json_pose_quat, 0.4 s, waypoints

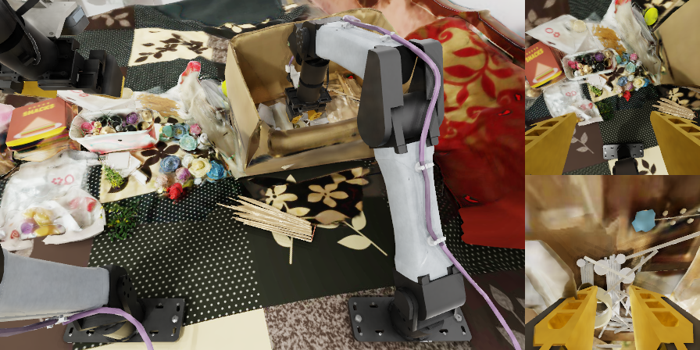R 482 -103 60, 15 3 -99, 24 -97 0, 35. L 276 289 295, 45 -2 -89, -3 -100 0, 93. Camera -86 4 548, 61 0 -80, 0 -100 -1
{"right": {"position": [0.482, -0.103, 0.060], "rotation": [0.008, -0.990, -0.120, -0.077], "gripper": 0.035}, "left": {"position": [0.276, 0.289, 0.295], "rotation": [0.005, 0.973, -0.016, 0.230], "gripper": 0.093}}

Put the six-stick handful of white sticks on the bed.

{"right": {"position": [0.476, -0.105, 0.035], "rotation": [0.004, -0.992, -0.120, -0.045]}}
